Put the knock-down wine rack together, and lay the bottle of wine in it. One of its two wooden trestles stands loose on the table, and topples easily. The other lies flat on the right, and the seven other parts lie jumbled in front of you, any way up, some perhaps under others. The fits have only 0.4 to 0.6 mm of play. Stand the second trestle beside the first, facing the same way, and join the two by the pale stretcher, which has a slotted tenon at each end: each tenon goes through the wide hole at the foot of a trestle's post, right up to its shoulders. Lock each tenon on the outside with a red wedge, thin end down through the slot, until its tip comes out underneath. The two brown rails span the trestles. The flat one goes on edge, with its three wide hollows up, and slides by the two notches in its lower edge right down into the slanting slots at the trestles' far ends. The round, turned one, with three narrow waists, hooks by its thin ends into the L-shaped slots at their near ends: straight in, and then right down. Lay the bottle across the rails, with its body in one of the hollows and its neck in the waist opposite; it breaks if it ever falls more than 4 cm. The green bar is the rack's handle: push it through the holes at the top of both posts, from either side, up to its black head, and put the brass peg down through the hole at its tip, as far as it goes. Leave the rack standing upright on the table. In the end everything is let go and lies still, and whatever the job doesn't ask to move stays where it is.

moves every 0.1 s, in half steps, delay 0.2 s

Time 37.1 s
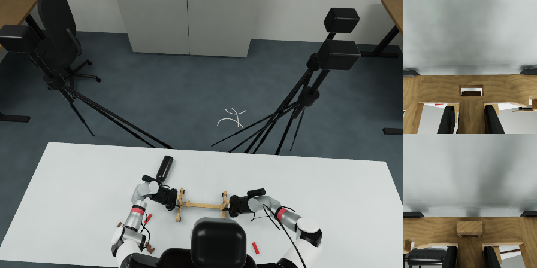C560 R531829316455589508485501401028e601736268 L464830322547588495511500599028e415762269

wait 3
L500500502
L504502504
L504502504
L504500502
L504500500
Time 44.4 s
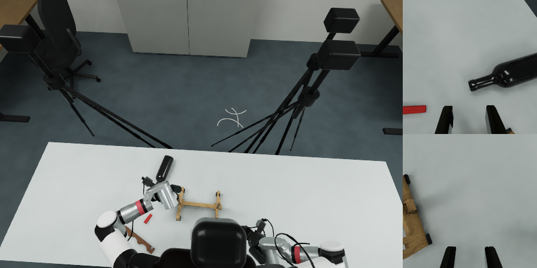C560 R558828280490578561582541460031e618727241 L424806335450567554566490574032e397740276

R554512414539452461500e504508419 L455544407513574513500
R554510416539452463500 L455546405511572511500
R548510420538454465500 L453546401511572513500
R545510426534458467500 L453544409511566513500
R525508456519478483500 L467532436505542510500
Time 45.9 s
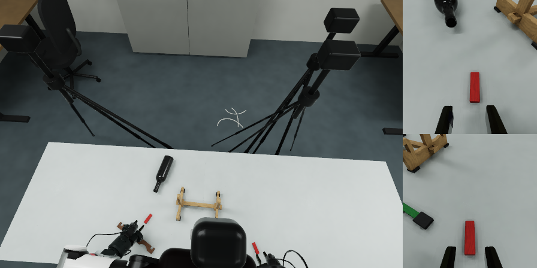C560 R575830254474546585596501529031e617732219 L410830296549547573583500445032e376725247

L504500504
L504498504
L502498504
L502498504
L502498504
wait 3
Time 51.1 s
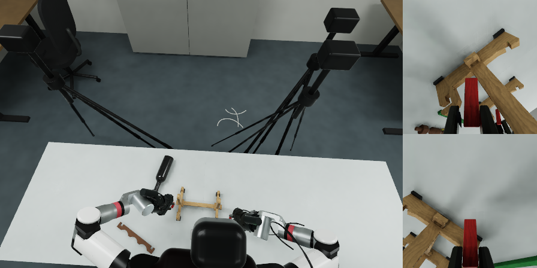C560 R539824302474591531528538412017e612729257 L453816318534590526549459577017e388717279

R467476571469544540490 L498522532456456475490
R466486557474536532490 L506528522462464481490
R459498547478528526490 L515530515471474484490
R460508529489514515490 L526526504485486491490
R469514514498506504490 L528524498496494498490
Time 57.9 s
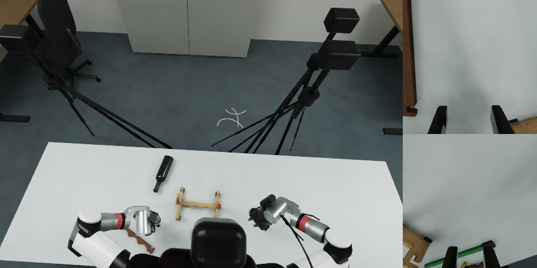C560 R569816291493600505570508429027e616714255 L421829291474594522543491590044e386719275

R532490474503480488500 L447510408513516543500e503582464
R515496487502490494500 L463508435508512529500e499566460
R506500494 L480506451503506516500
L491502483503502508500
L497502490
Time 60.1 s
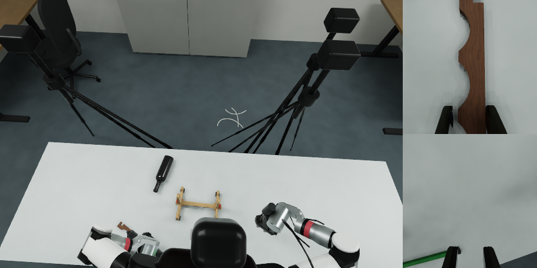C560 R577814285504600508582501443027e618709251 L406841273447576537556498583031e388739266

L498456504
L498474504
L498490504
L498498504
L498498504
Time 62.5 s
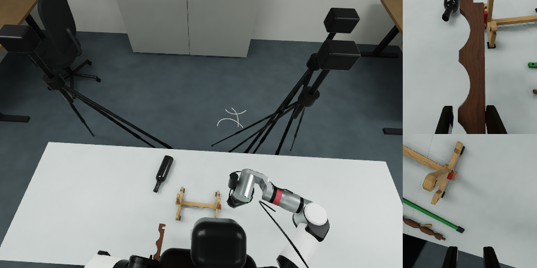C560 R536776309495600507589501546027e592710284 L441809255520538590596511474031e389752241

R399482457500438500500 L568458521540552527490
R408490451500444500500e424472530 L566458523542550529490
R437496463500460500500e447464518 L572460527544548529490e495492510
R462496479502476500500 L570458531546548529490e489484509
R483498491500490500500 L564460547548542530490
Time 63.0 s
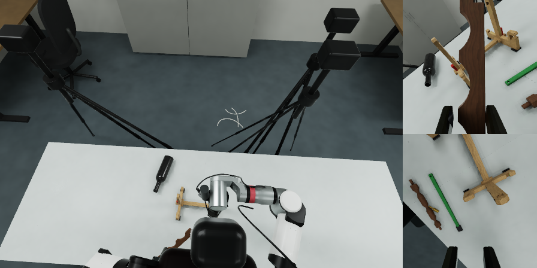C560 R512772299492600504554501584027e574707293 L461798261557515581566550444031e389751245

R492498497 L567458565550542528490
R498498500e500476498 L571456587554540526490
Re500470498 L570456601556536526490e492470551
L568456611554534526490e496468548
L561460614554530524490
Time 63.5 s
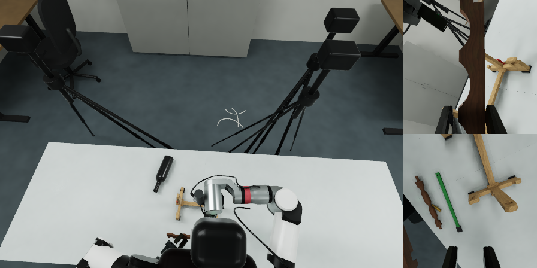C560 R510772298492600504550501587027e570704294 L480787279582502557526588460031e389746257

L558462608550528520490
L555466598546524521490
L537476567533516514490
Re500482498 L523484542521512508490
Re500484498 L513494517508506503490
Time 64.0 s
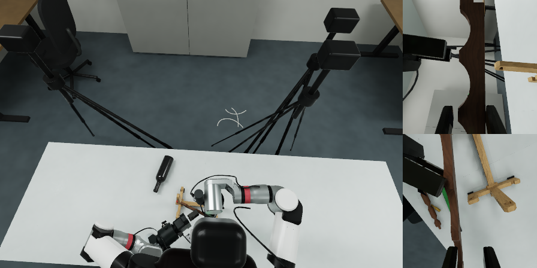C560 R510771298492600504550501587027e570702294 L493779303593499538503600496031e390739270

L505494508
hold
hold
hold
R500510500502498500500
R498520502
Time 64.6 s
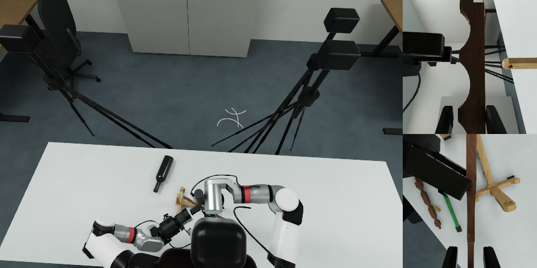C560 R510771298492600504550501587027e570701294 L495778306594499535501600499031e392738273

R498536500
R498548500502500502500
R500542500
R500530498
R498514498500498500472
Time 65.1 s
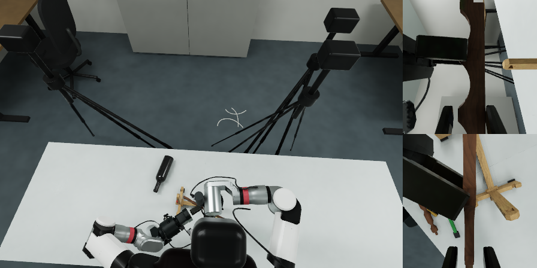C560 R510780299491599506550499587027e570704294 L495778305594499535501600499031e392738273

R500506498500500500472
R500502500500500500486
R500502500500500500491
R500502500500500500491
R500502500500500500491
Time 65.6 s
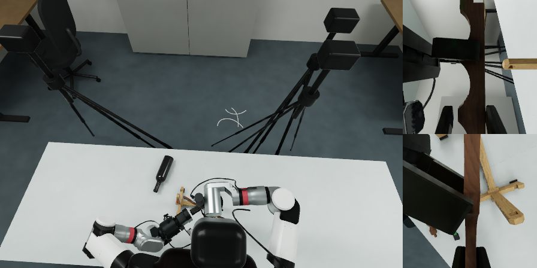C560 R510781299491599506549499587010e570705294 L495779305594499535501600499031e392738273

hold
hold
hold
hold
L500500498500500500514
L500500498500500500514
L500500500500500500511
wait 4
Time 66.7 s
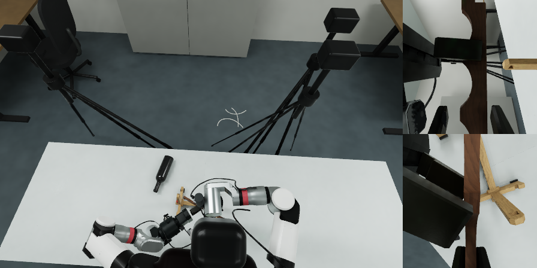C560 R510782299491599505549500587010e570705294 L495778305594499535501600499044e391738272

L489502489
L478502478
L459502463492498501500
L446502454486496501500
R499498512504494498491 L456504475466490503500
R498498524510490497491 L470504500448486502500
R493500561524482496491 L479496514438484499500
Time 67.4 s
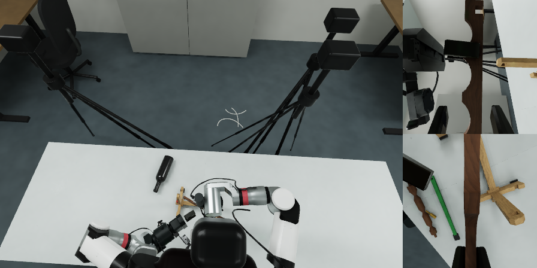C560 R510781300491599506548498588010e569705295 L486779298592505538501599486044e386732269

R491502593532472498491 L479496520434480501500
R486522609538468497491 L482494523434480501500
R488544613540470497491 L482492521434480499500
R492584581528476496491e488562501 L482490523434478499500
R498614554518484497491e490584497 L482490523436476499500
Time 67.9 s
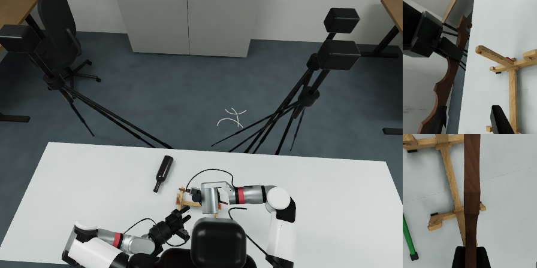C560 R506785324488593534525470592010e565708295 L480781302585532543508571430044e382717268

R499634534512488499491 L484490525438472497500
R500632532512490499491 L484490527440468496500
R502622522508490497491 L484488527442464496500
R501612516506492498491 L482490527441458494500
R503578508e485558481 L482492527441452494500
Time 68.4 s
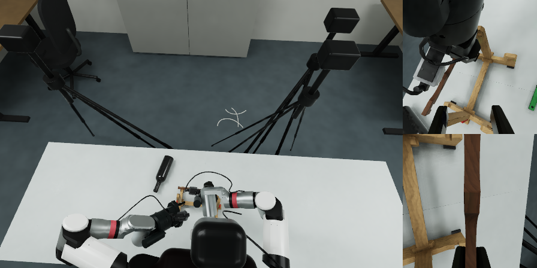C560 R504815336484588545513456589010e561725294 L475782306574555538532520407044e382703271

R504552498e493542484 L482492527444448496500
R502524498 L482494527446448496500
R502508496 L486494525449452494500e507500512
L484496523451450494500e505506510
L484500521449448494500
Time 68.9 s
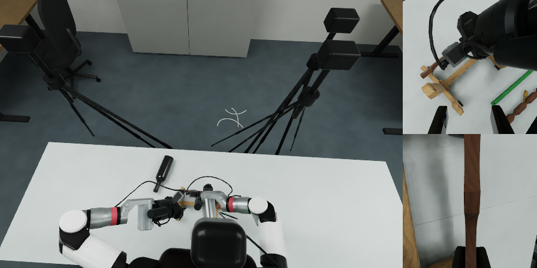C560 R505827337484587546512455589010e558734291 L470781312560572535570474434044e385697274

L482500521451446494500
L484496525455446491500
L484496523453446491500
L482498523453446491500
L482498523453446491500
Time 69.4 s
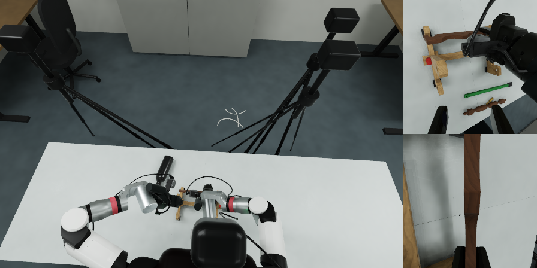C560 R505827337484587546512455589010e558734291 L465782316550583526586450494044e387698277

L481500519453446491500
L483500519453446491500
L481502519451446492500
L481512519451446492500
L481522519451446492500e505536510
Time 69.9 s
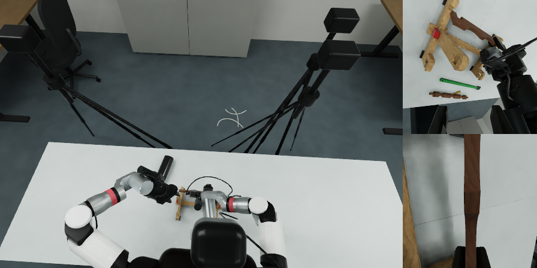C560 R505827337484587546512455589010e558734291 L460782321547587511569455557044e388702280

L481552515451446492500e507554514
L483576515451446492500
L486610507455454491500
L488630507461462491500
L492632499471472494500
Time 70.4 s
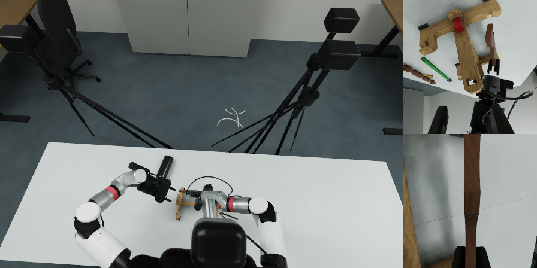C560 R505827337484587546512455589010e558734291 L457793325552586499532482593044e391712283

L496618496480482496500
L500580496488490497500
L502550500494494498500
L502520502e512528495
L502506500e502514494
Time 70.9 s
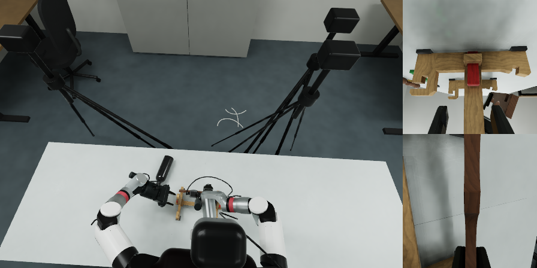C560 R505827337484587546512455589010e558734291 L455821326556582493513500599044e401733286

hold
hold
hold
L514504499
L530510496
L538512493
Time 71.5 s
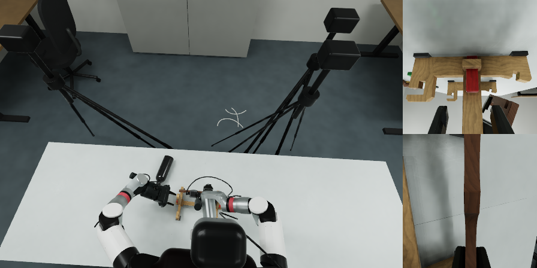C560 R505827337484587546512455589010e558734291 L456823326557582493512500599044e403736286

L536512493
L522506498
L508502499
L500500502500500500460
L500500500500500500460
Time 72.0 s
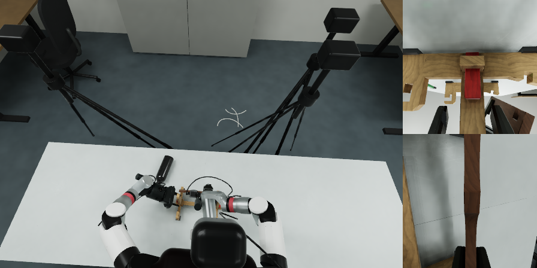C560 R505827337484587546512455589010e558734291 L463825325557582492513501599044e405738287

L500500500502500500471
L500498500502500500473
L498500500500500500473
L498500500500500500473
hold
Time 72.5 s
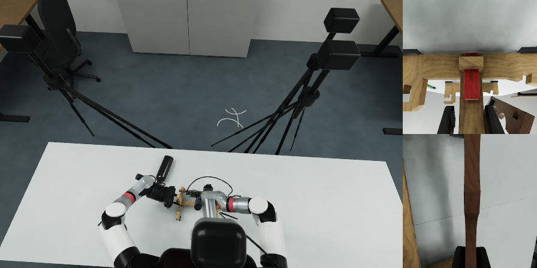C560 R505827337484587546512455589010e558734291 L463825325557582493513500599028e405738287

hold
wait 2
R500502502
R500504502
R500506502
R498506500
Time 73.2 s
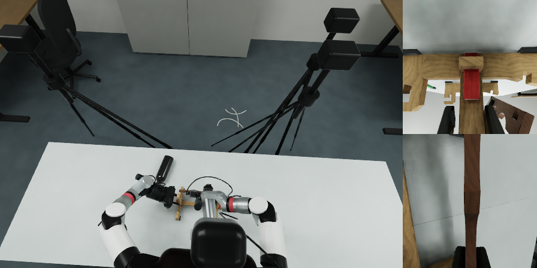C560 R505827337484587546512455589010e558734291 L463825325557582493513500599028e405738287

R500506500
R500504500
R500504502
R500504502
R498504502
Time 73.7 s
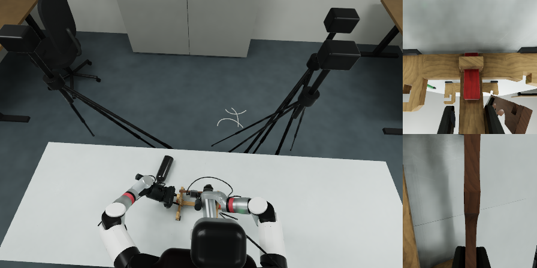C560 R505828337484587546512455589010e558735290 L463825325557582493513500599028e405738286

R494502502
R494502500
R494500500
R494500502
R494500502
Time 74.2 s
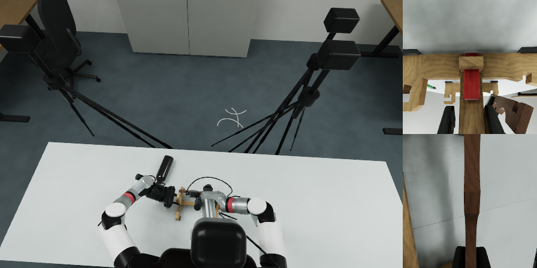C560 R504829337484587546512455589010e557736290 L463825325557582493513500599028e405738286

R494500502
R494500502
R494502502
R494502502500502500491
R496504500500502498491
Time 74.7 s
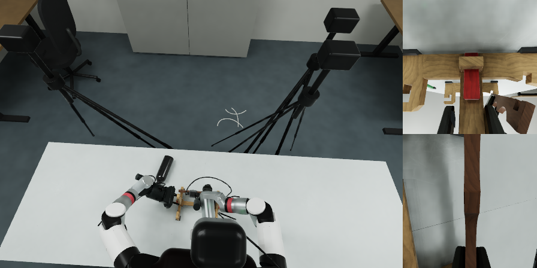C560 R504829337484587546512455589010e556736290 L463825325557582493512500599028e405738286

R496504500
R496506500498502498491
R496504500
R498502500
R498502500500500498491
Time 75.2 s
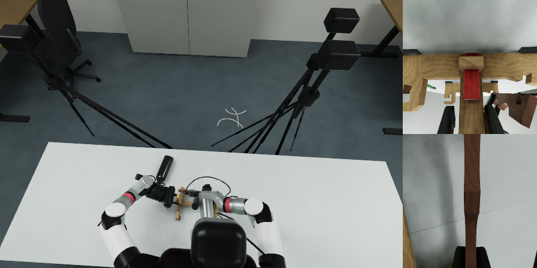C560 R504830338487588546512455589010e554737290 L462825325557582493512500599028e404737286

R498504502
R498506502500502496491
R500504502
R500504500
R500504500500502498491
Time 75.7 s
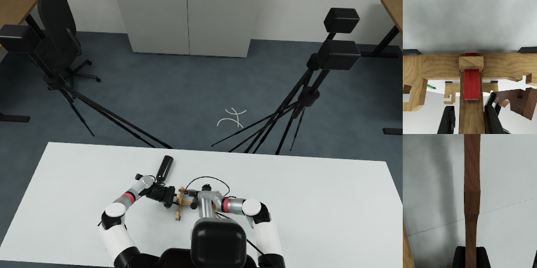C560 R504831338489588546512455588010e552737290 L462825325557582493512500599028e404737286

R500504500
R500506500498502498491
R502506500498502496491
R502504500
R500504502500502496491
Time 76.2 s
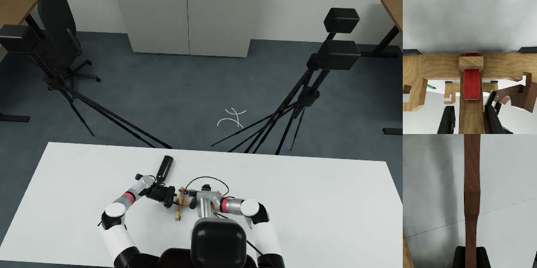C560 R504832338492588546512455589010e550738289 L463825325557582493512500599028e404737286

R500506502
R500506502500502496491
hold
R500502500
R502504500
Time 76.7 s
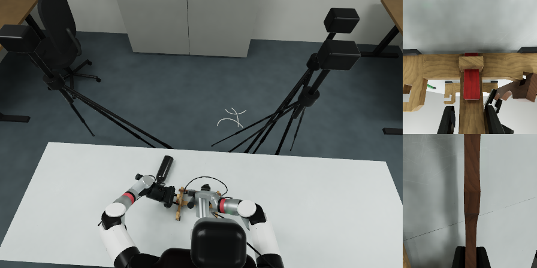C560 R504833339495589546512455588010e547739288 L463825325557582493512500599028e404737286

R500506500
R500506502
R500506502
R500506502500502498491
R500506500
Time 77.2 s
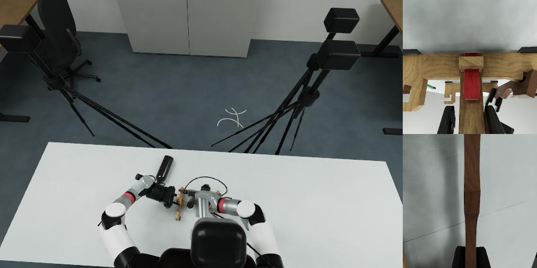C560 R504834339495589546512455588010e546739288 L463825325557582493512500599028e404738286

R500500500
hold
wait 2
R500500496
R500500494
R499502492
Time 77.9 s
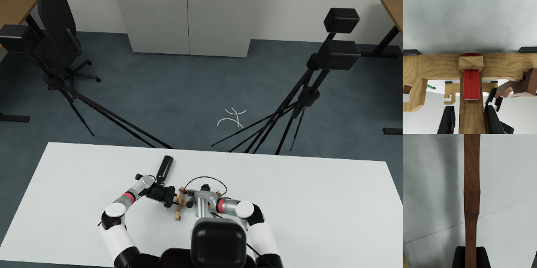C560 R504834339496589546513455588010e545740288 L462825325557582493512500599028e404738286

R499502492
R500504496
R498504498
R498506498492498501491
R498508498484498501491
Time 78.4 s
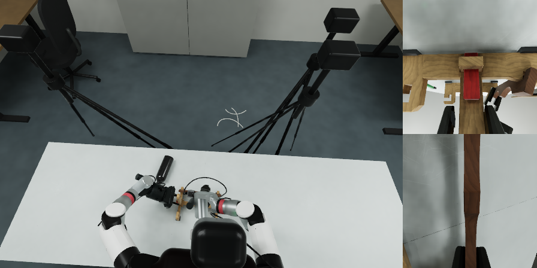C560 R504835338496589546513455588010e545740288 L463825325557582493513500599028e404738286

R498508502476500504491
R498510502472502504491
R498508504480502503491
R498506504490502503491
R498506504
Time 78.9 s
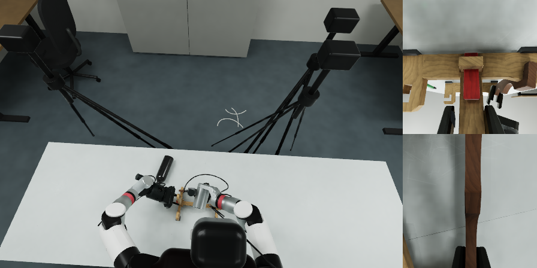C560 R504837338494596528513473595010e542740287 L463825325557582493513500599028e404738286

R500504502
R500504502
R500504502
R500504502
R500504500
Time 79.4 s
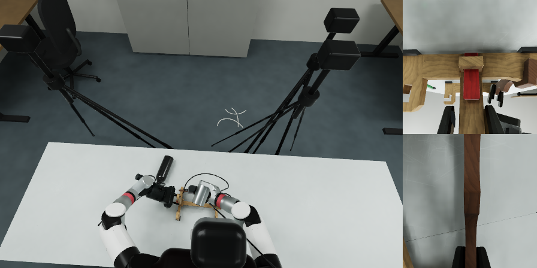C560 R504837339493596527513474596010e540740287 L463825325557582493512500599028e404738286

R500504500
R500504500
R500504500
R500504500
R500504500
R500504500
R500502500
R500500500
R500500500500500500516
R500500500500500500516
R500500500500500500512
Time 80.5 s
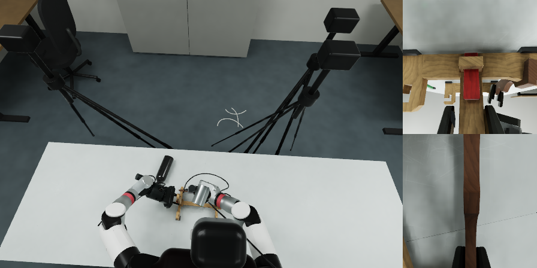C560 R504837339493596527513474596012e540740287 L463825325557582493513500599028e405737286

hold
hold
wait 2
R500486496
R497474492
R496452478502498502513
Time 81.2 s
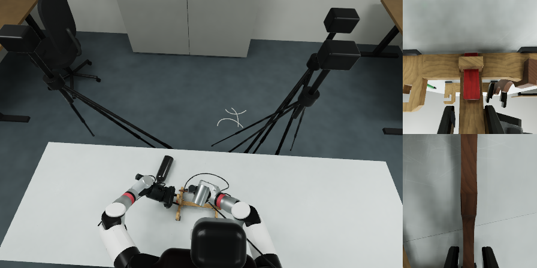C560 R504837338493596526514475596024e542739288 L463825325557582493513500599028e405737286

R495436462500498504513
R494458424499498510507
R490484394499500516500
R494504370495498516500
R494506370495498516500
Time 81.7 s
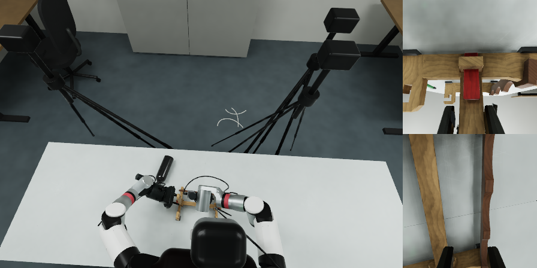C560 R502827323486595527517476596037e556735290 L463825325557582493513500599028e405737286

R494506368496498520500e562544467
R494506368496498522500e563552457
R494508366494500525500
R492506366494500527500
R494508364494500531500
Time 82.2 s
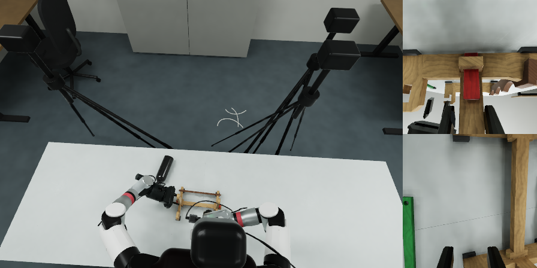C560 R500828290468592524520482596037e573743282 L463825325557582493513500599028e405737286

R494508364493500535500
R499510378491500541500e585540401
R500510394489502545500e594526389
R509510427490504533500
R507508457494502521500
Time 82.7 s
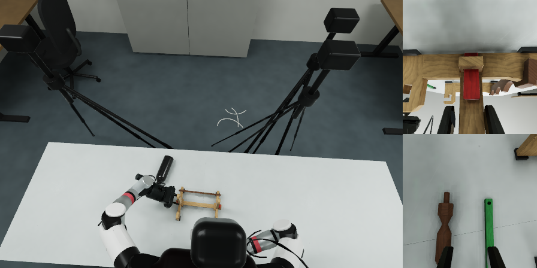C560 R497829261441578520524494597037e587752267 L463825325557582493513500599028e405738286

R503504486499500508500
R506504498
R500500502
R500500500
hold
